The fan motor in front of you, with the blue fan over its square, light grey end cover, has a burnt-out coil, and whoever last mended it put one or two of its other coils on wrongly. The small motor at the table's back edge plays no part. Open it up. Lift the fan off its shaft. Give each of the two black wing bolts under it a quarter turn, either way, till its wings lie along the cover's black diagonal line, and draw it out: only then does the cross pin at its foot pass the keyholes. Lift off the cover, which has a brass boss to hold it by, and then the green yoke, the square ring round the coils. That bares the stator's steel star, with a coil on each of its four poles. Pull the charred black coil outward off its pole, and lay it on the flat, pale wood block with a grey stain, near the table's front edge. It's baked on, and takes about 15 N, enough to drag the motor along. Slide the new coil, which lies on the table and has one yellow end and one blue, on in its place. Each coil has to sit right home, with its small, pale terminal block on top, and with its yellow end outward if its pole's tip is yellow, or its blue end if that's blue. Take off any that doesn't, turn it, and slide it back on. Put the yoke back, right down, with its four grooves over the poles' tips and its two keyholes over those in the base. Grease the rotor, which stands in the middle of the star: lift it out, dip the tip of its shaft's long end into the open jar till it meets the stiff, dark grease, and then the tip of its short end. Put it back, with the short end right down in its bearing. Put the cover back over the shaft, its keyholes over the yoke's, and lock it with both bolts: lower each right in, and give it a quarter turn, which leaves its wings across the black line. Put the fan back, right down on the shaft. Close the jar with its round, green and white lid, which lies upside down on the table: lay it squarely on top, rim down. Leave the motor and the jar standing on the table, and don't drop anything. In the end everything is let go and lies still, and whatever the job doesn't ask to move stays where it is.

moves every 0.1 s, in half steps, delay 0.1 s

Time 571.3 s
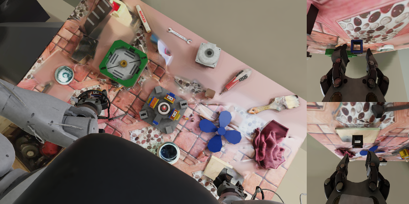C581 R565751228520592535413500550052e589624215 L452761297502587549400500504051e389664290

L506476506472500499500e505440543
L505476509475500500500
L502480508478500501500
L502482504479500500500
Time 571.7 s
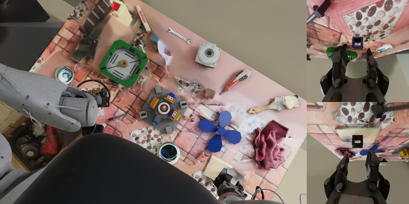C581 R565751228520592535413500550052e589624215 L453757297502595530400500504051e389654296

L502488504489500501500e505472518
L503494505e508486511
hold
hold
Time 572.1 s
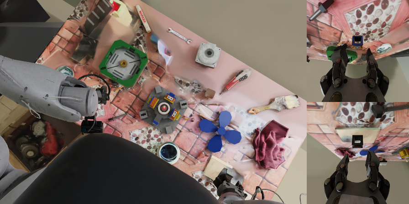C581 R565751228520592535413500550052e589624215 L453756298501597526400500504051e390651298

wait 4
L498516501
L498532501500498500500
L496534505
L496532505e523500513
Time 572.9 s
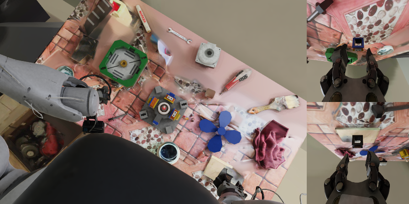C581 R565751228520592535413500550052e589624215 L453760298501597526400500503051e391652299

L497518504500500500460e518494513
L498504505503502501460
L500500504502500499461
L498500501500500500464
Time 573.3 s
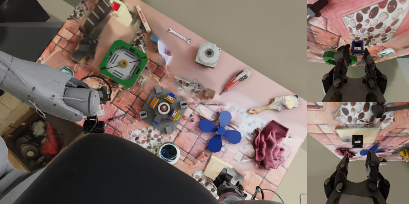C581 R565751228520592535413500550052e589624215 L453762299501597526400501503036e394652300

L498500501500500500464
L498500501500500500464
L498484501
L498470501
L503462501
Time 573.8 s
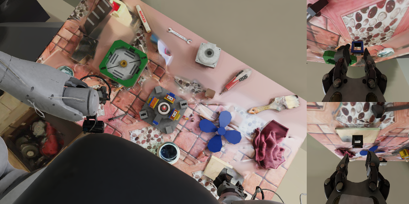C581 R565751228520592535413500550052e589624215 L452760299501597526400500503036e393650300

L503460501e499470510
L501476502e503476510
L502492504
L500498500
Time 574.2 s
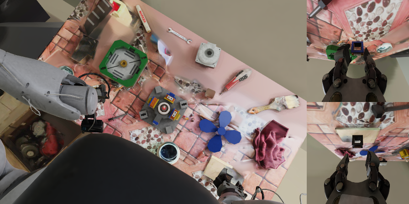C581 R565751228520592535413500550052e589624215 L453755299501597526400501503036e393647301

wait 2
L518490488500504500490
L537480475500510500490
L556476465499514498490
L558474461499514498490e555504525
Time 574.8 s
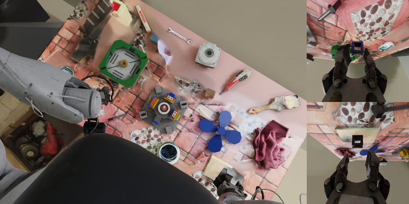C581 R565751228520592535413500550052e589624215 L458752295502596526400500508036e396648303

L562474459499516498490e563500527
L539482476500512500490
L541490475500510500490
L552492467500512500490
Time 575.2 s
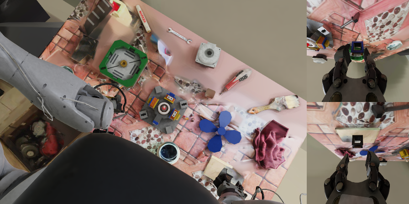C581 R565751228520592535413500550052e589624215 L467748288504597525401500516036e407649307

L566492459501516497490e583506518
L540496478502510499490e563492516
L539498479501510502490
L551500472501512502490
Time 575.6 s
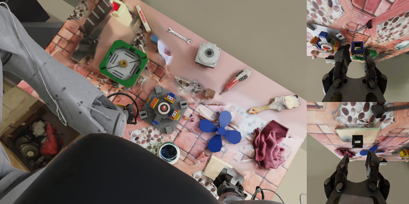C581 R565751228520592535413500550052e589624215 L477748282506597525403500524036e420650309

L566500462501516497490
L540502473500510500490e569486505
L538502474500510500490e577478503
L553498476503514501490
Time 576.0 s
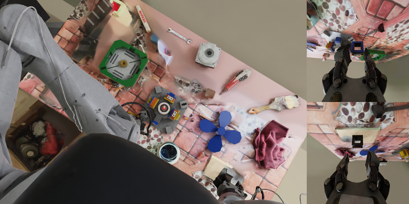C581 R565751228520592535413500550052e589624215 L487748275509597524405500532036e433651309

L562498464502514499490
L544498476502510499490
L530516479500510500490e560482490
L529530482500512500490e568478488
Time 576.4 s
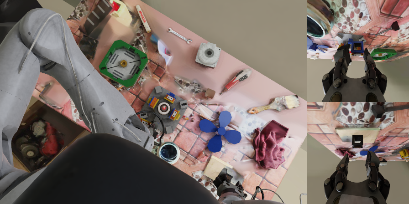C581 R565751228520592535413500550052e589624215 L497749269511597523408501539036e445650307

L528526489503514501490
L521520493503510501490
L511520494500506500490e539486488
L503522496500504500490e540476490
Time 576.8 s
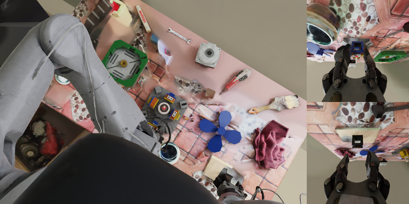C581 R565751228520592535413500550052e589624215 L501753266513597522411501546036e454648305

L500518509503506501490
L500516504
L499516503e528484489
L500516500500502500490e536480487
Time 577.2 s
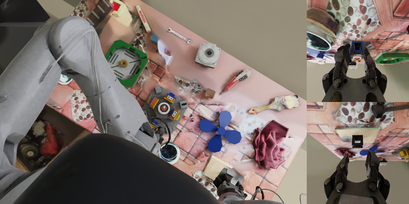C581 R565751228520592535413500550052e589624215 L501757266513597521412501548036e459645303

L501514506503506501490
L503510505
L501504502
Le511492496
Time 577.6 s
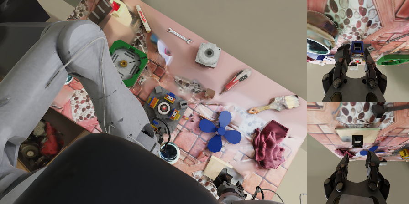C581 R565751228520592535413500550052e589624215 L501759267513597522413500550036e463643301

Le511492496
hold
hold
hold
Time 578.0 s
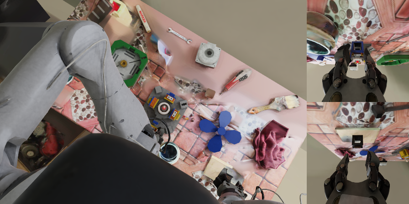C581 R565751228520592535413500550052e589624215 L501759267513597522413501550036e464642301

hold
L503500505
L506500511
L510500518
L512500521e514480497
L513500525e516476496
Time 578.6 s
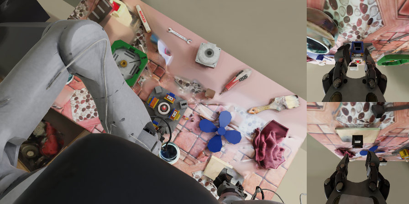C581 R565751228520592535413500550052e589624215 L503759269513597522413501549036e465641301

L514500526
L510500518
L508500514
L508500514
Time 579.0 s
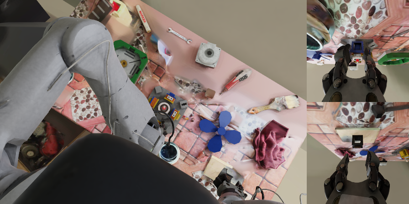C581 R565751228520592535413500550052e589624215 L504759272513597522413501550036e466638301

L510500518e510486497
L506500511e511486494
L506500511
L507500512
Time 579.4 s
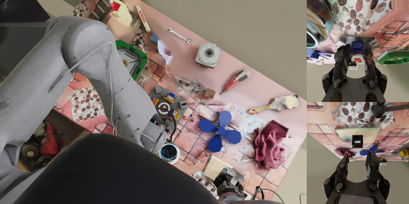C581 R565751228520592535413500550052e589624215 L506759275513597522413500550036e467637300

L509500516
L506500511
L503500505
L503500505
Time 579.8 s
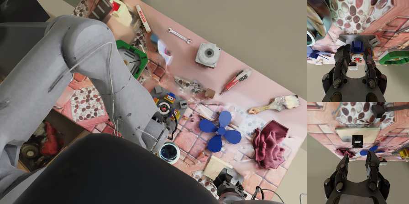C581 R565751228520592535413500550052e589624215 L506759276513597522413501550036e468636300

L503500505
L503500505
L503500505
L503500505
L503500505
L503500505
L503500505
L503500505
L503500505
L503500505
L502500504
L501500502
L501500502502502499514
L501500502502502499508
L501500502500500500505
hold
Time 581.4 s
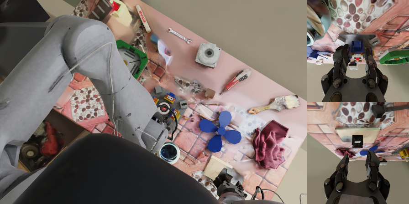C581 R565751228520592535413500550052e589624215 L507759276513597522414500550044e468636300

hold
hold
L496474493500502500500
L492446489
L493454495500518500500
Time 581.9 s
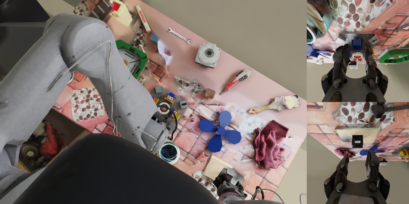C581 R565751228520592535413500550052e589624215 L506754275513597522414500551044e467633301

L497474506500534500500
L491486516501538502500
L492488518500538500500
L492490518500538500500
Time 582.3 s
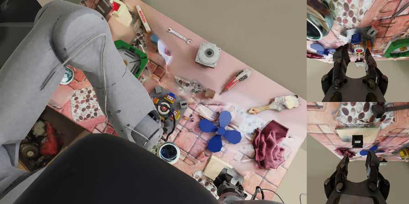C581 R565751228520592535413500550052e589624215 L506750277519597517430501571044e467624301

L492492518503538501500
L492492518503538501500
L491492516501540502500
L490494519501540502500
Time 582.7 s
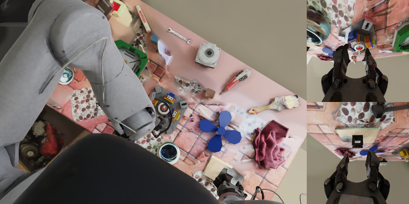C581 R565751228520592535413500550052e589624215 L505749280524596511453501588044e468617300

L490498519501538502500
L489500522503538501500
L492500523503538501500
L492502523503538501500
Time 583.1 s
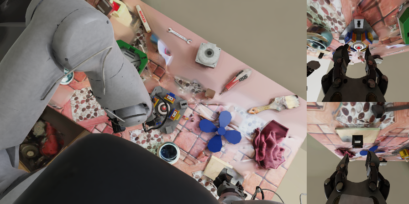C581 R565751228520592535413500550052e589624215 L504748283526597504481501598044e470612297

L495504523503538501500
L494506522501538502500
L494506522500538500500
L494508522503536501500
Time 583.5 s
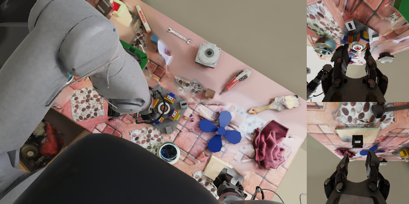C581 R565751228520592535413500550052e589624215 L503749287526596496510501600044e472610295

L493510520503536501500
L497506511500522500500e495506507
L495508512500518500500e493508508
L498508508500524500500
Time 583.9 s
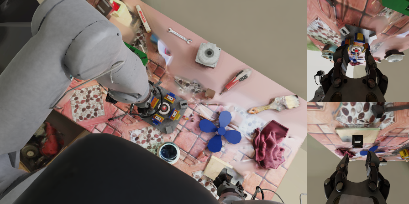C581 R565751228520592535413500550052e589624215 L502751290525596492529501596044e474611294

L496508509500524500500
L496508509500524500500
L494510510501528502500
L497506506500518500500e522506481
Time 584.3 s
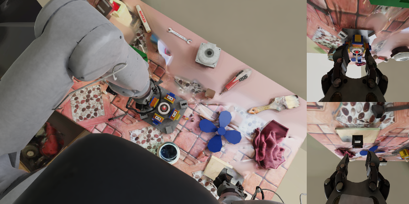C581 R565751228520592535413500550052e589624215 L502752292523597487547500588044e475612293

L497504504e516502484
L494504501
L497502499
hold
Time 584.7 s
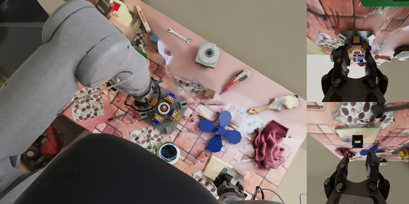C581 R565751228520592535413500550052e589624215 L502752293523596487549500587044e477614292

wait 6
L503514496
L506530490
L507534492
L507532496
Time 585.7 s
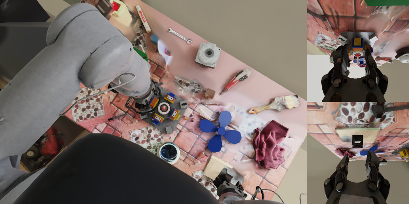C581 R565751228520592535413500550052e589624215 L502757291523596486549501587044e478617291

L505518502500500500460
L501506502500500500460e508506493
L498500501500500500465e507500492
L498502501503502501465
